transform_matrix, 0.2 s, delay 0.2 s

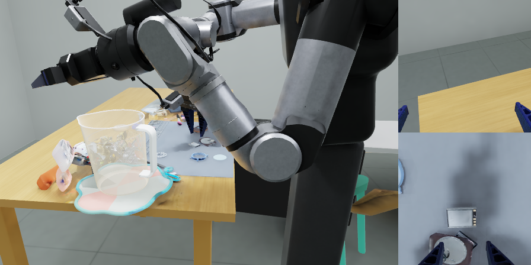R 303 -62 42, 0 0 -100, 84 -55 0, 41. L 534 221 240, 95 -14 -27, -15 -99 -2, 103. Camera 111 752 346, 21 -92 -34, -98 -22 0
right matrix: 0.548 0.837 -0.002 0.303 0.837 -0.548 0.000 -0.062 -0.001 -0.002 -1.000 0.042; gripper: 0.041
left matrix: 0.267 -0.150 0.952 0.534 -0.059 -0.988 -0.140 0.221 0.962 -0.018 -0.273 0.240; gripper: 0.103

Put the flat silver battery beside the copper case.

right matrix: 0.536 0.844 -0.003 0.307 0.844 -0.536 -0.004 -0.051 -0.005 -0.001 -1.000 0.042; gripper: 0.040
